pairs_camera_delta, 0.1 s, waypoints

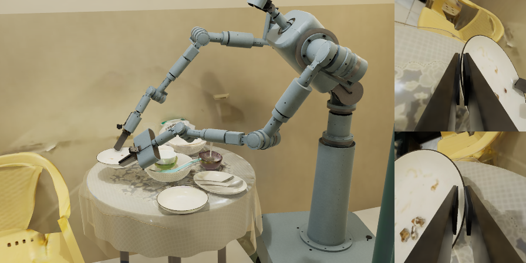R -375 73 2074, -50 86 -5, -23 -7 97, 8. L -320 136 1893, -81 49 32, -25 -79 56, 3. Camera 882, 0 -94 -34

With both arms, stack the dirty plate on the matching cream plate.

R: position x=+6 y=-3 z=-17 rotation rx=+0.0 ry=+1.3 rz=+0.8 grip=-5 | L: position x=+11 y=-4 z=-15 rotation rx=+0.0 ry=-1.0 rz=-0.4 grip=-3
